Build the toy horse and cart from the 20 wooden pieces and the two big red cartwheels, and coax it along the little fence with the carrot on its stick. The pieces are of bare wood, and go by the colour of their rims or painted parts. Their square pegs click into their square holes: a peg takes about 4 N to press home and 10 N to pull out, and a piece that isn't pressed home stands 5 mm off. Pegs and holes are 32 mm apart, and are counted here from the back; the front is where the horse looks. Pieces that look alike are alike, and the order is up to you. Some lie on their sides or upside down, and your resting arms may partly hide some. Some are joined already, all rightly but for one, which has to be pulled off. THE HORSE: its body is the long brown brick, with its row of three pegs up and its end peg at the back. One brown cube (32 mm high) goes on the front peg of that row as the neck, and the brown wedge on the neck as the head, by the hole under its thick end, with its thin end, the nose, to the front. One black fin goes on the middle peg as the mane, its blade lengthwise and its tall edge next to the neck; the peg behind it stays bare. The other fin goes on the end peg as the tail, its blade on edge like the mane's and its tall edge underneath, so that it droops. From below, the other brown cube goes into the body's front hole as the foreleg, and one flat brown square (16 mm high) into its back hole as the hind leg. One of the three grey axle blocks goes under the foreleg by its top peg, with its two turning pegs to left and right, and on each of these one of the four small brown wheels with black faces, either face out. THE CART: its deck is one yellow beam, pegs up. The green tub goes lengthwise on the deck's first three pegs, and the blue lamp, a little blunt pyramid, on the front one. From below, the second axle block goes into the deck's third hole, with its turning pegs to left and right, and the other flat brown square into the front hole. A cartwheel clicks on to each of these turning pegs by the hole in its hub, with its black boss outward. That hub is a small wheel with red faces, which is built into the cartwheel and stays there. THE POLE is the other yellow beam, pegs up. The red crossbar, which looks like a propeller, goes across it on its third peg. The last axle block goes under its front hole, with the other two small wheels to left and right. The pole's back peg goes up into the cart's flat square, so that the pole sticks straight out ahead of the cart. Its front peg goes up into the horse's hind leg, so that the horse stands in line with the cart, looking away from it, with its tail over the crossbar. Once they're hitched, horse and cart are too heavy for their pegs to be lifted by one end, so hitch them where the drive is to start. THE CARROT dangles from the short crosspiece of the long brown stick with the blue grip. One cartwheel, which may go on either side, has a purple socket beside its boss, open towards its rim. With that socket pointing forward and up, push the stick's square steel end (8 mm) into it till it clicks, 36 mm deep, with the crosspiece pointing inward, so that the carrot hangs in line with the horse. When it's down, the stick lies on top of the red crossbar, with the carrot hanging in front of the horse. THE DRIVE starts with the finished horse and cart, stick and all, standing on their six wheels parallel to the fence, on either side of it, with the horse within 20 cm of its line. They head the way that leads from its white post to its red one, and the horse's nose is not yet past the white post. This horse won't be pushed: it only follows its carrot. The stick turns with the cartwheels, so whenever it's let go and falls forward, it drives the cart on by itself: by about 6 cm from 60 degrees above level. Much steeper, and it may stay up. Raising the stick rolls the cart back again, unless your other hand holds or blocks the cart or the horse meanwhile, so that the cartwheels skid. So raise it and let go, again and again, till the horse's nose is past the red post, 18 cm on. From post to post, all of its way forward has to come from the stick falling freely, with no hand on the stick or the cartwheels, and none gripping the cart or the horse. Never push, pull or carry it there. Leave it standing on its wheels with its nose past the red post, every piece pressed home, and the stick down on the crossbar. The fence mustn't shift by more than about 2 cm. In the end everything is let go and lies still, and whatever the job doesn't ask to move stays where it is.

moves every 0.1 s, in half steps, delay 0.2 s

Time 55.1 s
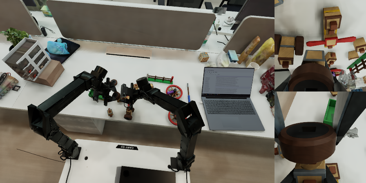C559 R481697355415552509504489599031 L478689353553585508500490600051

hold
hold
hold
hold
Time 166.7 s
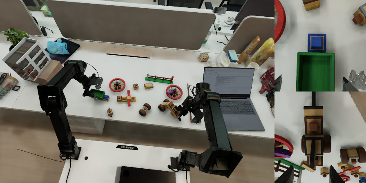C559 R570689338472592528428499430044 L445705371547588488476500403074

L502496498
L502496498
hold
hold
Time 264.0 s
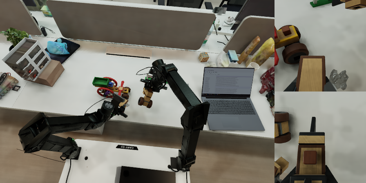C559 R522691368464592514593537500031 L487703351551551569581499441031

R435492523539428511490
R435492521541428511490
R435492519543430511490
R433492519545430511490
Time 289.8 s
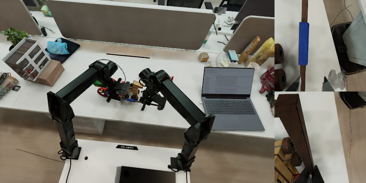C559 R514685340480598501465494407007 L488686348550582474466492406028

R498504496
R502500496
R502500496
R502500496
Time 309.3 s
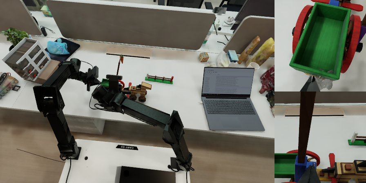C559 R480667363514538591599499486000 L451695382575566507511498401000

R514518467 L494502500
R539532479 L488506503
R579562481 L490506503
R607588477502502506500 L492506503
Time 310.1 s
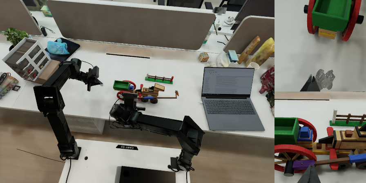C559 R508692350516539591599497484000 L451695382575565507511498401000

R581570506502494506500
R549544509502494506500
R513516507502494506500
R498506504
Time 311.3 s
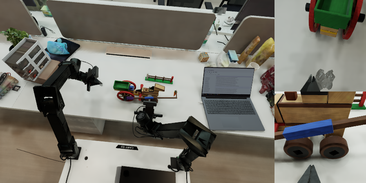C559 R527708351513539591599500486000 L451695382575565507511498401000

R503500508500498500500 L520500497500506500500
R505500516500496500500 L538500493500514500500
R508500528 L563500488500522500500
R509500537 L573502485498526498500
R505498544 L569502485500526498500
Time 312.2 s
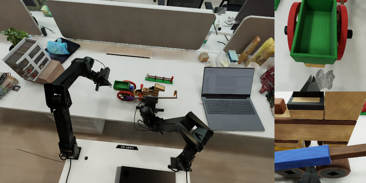C559 R530709361512539591599500487000 L469695378575565491490498401000

R498458504 L506500500
R488420503
R480394503
R462380505
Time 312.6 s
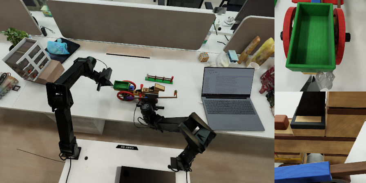C559 R529702362511540591599499488000 L470695378575565490488498401000

R452386505 L508500499
R460420503 L508500499
R472446500 L506498500
R483470489 L506498500
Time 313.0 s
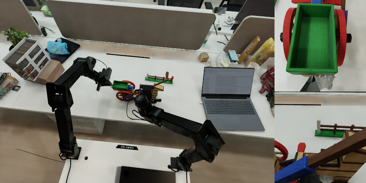C559 R520681364510539591599500489000 L469695378575566490488497401000

R483476479 L506498500
R482478467 L506498500
R479474459 L504498500
R485478455504502506500
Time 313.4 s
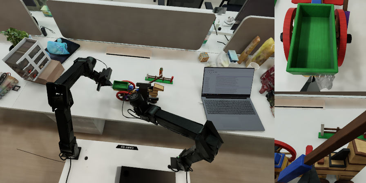C559 R516679360512540591599497488000 L470695378575566489488498401000

R491484455504502506500
R512504467 L494500500
R527522480 L490502503
R547548485 L490502503
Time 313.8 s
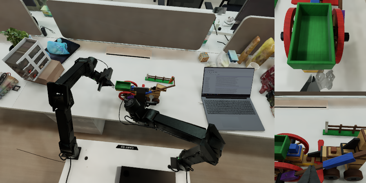C559 R514677352510539592599500489000 L471695378576564488487498401000

R561564482 L492504503
R567576487 L494502500
R568578493
R564578502
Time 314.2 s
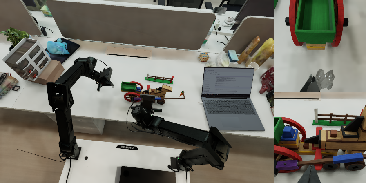C559 R525691348512540591599499487000 L470695378576564489488498401000

R563574508
R543552513
R527530512
R509508509
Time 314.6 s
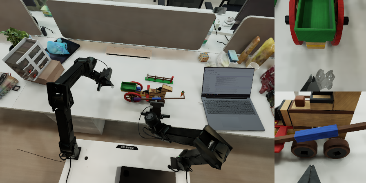C559 R539707348513540591599499486000 L470695378575565489488497401000

R500500504
R496496502
hold
hold
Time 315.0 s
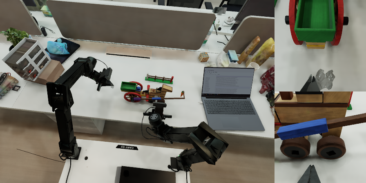C559 R540708349511538592599501487000 L470695378575565489488498401000

R499498508500498498500 L512500499
R499498514 L524500496
R500498530 L540502493
R503496540 L545502491498498500500
R501496544 L542502493
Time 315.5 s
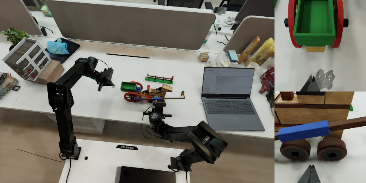C559 R540709352511539591599500488000 L474695377575565489487498401000

R501496542 L538500495
R500496532 L526502498
R499496520 L516502499
R499480510 L506502502
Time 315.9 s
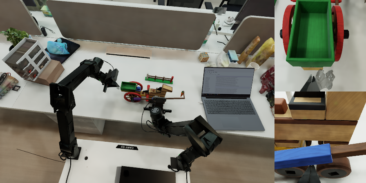C559 R541709360511539591599500488000 L481695376575565489487498401000

R498462504 L504500502
R490428503
R484404501
R470390504
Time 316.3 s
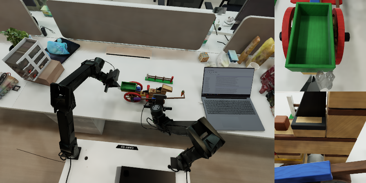C559 R540699361510539592599500490000 L481695376575565489488498401000

R462396505 L506500500
R466426502 L508498499
R476450500 L506498500
R483468489 L506498498
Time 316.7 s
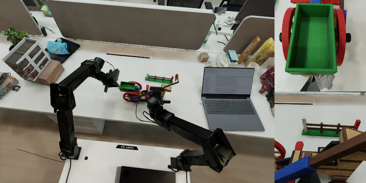C559 R533684362509539592600499490000 L481695376575566490489498401000

R485474481 L506498498
R484476469 L506498498
R479472461 L504498498
R485478457
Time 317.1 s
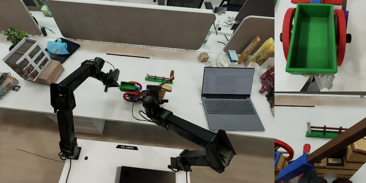C559 R529680357511539591599498489000 L481695376575566490488498401000

R493486454
R503494464 L494504502
R506500472 L490506505
R506498477500504502540 L482496505500496504540
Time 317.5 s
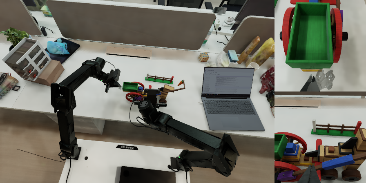C559 R526677350509539592600499490000 L483694376576564489487498401000

R505498480500502502540 L474488504500498504540
R505498484500502500540 L474482504500498504540
R505498486500504500540 L476480504502500504540
R505498486502504500536 L478480502502500502536
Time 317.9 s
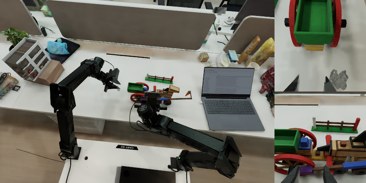C559 R526677347509539592600500491043 L480693376576564489489496401044

R505496488502504500520 L480482499502500502520
R505496492502504500506 L484486499502500502506
R506496494 L488488501
R506496496 L494492500
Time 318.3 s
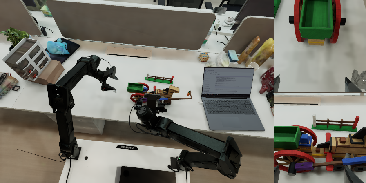C559 R526678345509539592599500490079 L476690377576565490490496401080

R506496498 L496496500
R506496500 L498496500
R506496500 L498498500
R506496500 L498498500
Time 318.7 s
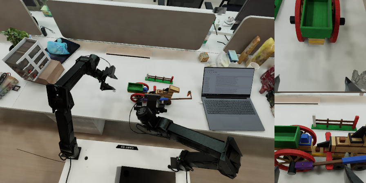C559 R526677344509539592599500490079 L476689377576565490490497401080

R504496500
hold
hold
hold
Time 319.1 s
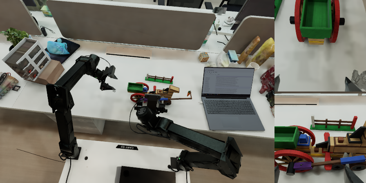C559 R527677344511539592599500489079 L475689377575565490489497401080

hold
hold
hold
hold
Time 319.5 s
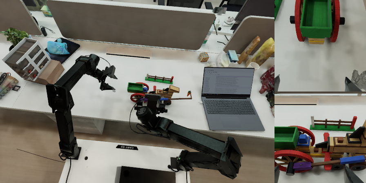C559 R527677344511538592599500488079 L475689377575565490489497401080

hold
hold
hold
hold
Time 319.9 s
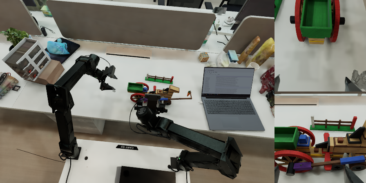C559 R527677344511538592599500488079 L475689377575565490489497401080

hold
hold
hold
hold
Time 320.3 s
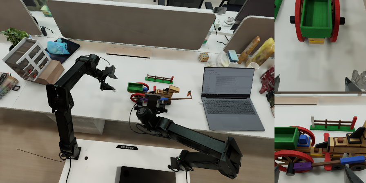C559 R527677344511538592599500488079 L475689377575565490489497401080

hold
hold
hold
hold
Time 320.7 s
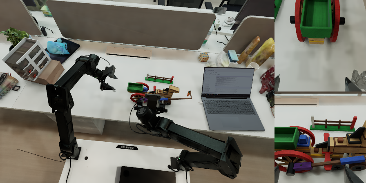C559 R527677344511538592599500488079 L475689377575565490489497401080

done
